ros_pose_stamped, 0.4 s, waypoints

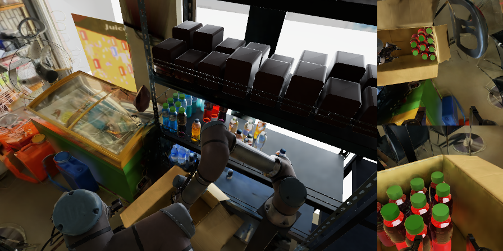R 452 63 -235, 26 56 -78, 90 -43 -1, 59. L 313 387 418, 41 -5 -91, 5 100 -3, 57. Camera -67 361 1055, 56 -48 -67, -65 -76 0
right_pose: {position: {x: 0.4520, y: 0.0633, z: -0.2353}, orientation: {x: -0.799, y: -0.503, z: -0.277, w: 0.179}}
right_gripper: {position: 0.0585}
left_pose: {position: {x: 0.3133, y: 0.3873, z: 0.4183}, orientation: {x: 0.020, y: 0.977, z: -0.020, w: 0.212}}
left_gripper: {position: 0.0571}

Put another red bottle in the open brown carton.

right_pose: {position: {x: 0.5084, y: -0.0363, z: -0.1183}, orientation: {x: -0.948, y: -0.257, z: -0.180, w: 0.052}}
right_gripper: {position: 0.0581}
left_pose: {position: {x: 0.3132, y: 0.3874, z: 0.4184}, orientation: {x: 0.020, y: 0.977, z: -0.020, w: 0.213}}
left_gripper: {position: 0.0577}
